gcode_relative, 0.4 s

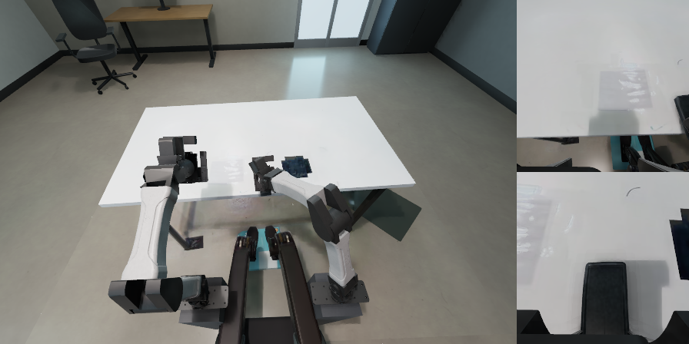R 431 -3 18, 66 3 -75, 8 -100 3, 42. L 334 253 238, 75 1 -67, 1 -100 -1, 74. Camera -120 27 810, 63 0 -78, -3 -100 -2

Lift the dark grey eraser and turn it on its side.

T1 G91 G1 X0.7 Y0.3 Z-10.7 A0.2 B-0.1 C0.0 S0.0
